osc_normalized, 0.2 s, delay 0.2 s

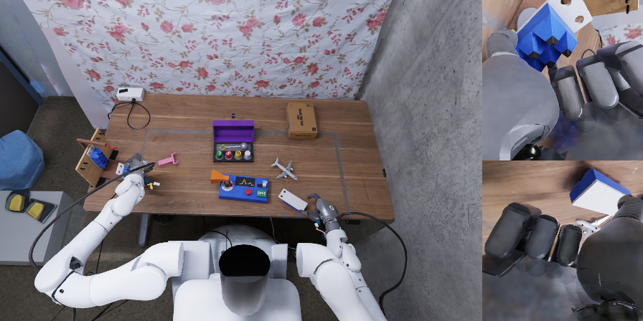R 313 -301 78, 26 42 -87, -83 56 2, 64, tips -67 -127 230, -64 -205 232, -21 -142 134, -1 -145 130, 17 -145 120. L 434 473 136, 10 78 -62, 100 -9 4, 50, tips -81 138 217, -82 203 217, -35 150 115, -16 152 116, 7 158 113. Camera -142 16 1306, 49 -2 -87, 0 -100 2

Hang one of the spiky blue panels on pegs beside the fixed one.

[0.002, 0.012, 0.003, 0.000, 0.000, 0.000, -0.44, 0.000, 0.000, 0.000, 0.000, 0.000, 0.000, 0.000, 0.000, 0.000, 0.000, 0.000, 0.000, 0.000, 0.000, 0.000, -0.003, 0.118, 0.009, 0.129, -0.016, -0.031, 0.51, 0.000, 0.000, 0.000, 0.000, 0.000, 0.000, 0.000, 0.000, 0.000, 0.000, 0.000, 0.000, 0.000, 0.000, 0.000]
